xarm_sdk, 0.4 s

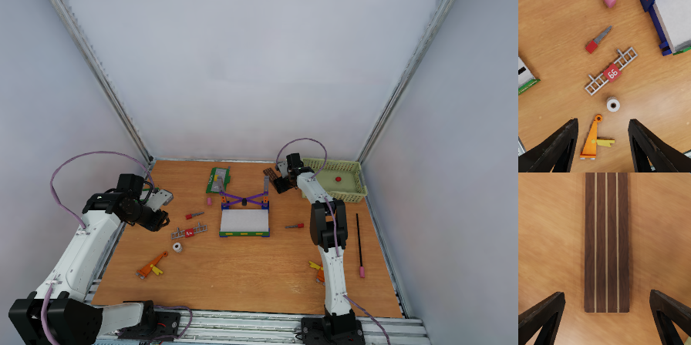R 573 -158 44, 42 26 -87, 50 -86 -1, 74. L 287 291 201, 30 -15 -94, -42 -91 0, 45. Camera -51 -64 895, 63 2 -77, 3 -100 0
right.set_servo_cartesian([572.8, -158.0, 43.6, -179.1, -29.7, 29.9])
right.set_gripper_position(680)
left.set_servo_cartesian([286.9, 290.9, 201.4, 179.7, -19.7, -24.8])
left.set_gripper_position(414)

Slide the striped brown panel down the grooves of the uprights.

right.set_servo_cartesian([581.7, -154.4, 33.7, -179.4, -30.1, 29.9])
left.set_servo_cartesian([288.2, 290.0, 201.5, 180.1, -20.0, -25.3])
left.set_gripper_position(418)
